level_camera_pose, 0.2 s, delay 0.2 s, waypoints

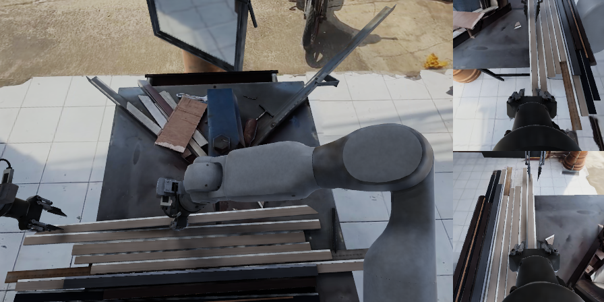R -162 849 248, -41 91 -2, -5 0 100, 41. L -487 860 247, 37 93 1, 4 0 -100, 39. Camera 875, 0 87 49, 100 0 0
R460712312459591498495500600041 L378715312537593501504500400039

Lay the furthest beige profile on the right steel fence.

R460712311459591498495500600000 L378714312538593501504499400038
